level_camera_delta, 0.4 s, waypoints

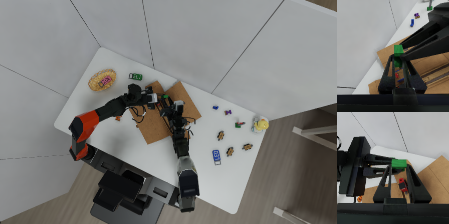R -12 899 257, -34 18 92, 88 41 25, 25. L -26 908 270, 88 41 24, 13 28 -95, 13. Camera 1103, 0 98 20, 100 0 0

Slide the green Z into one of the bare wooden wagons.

R500500500500500500512 L500500501500500500488
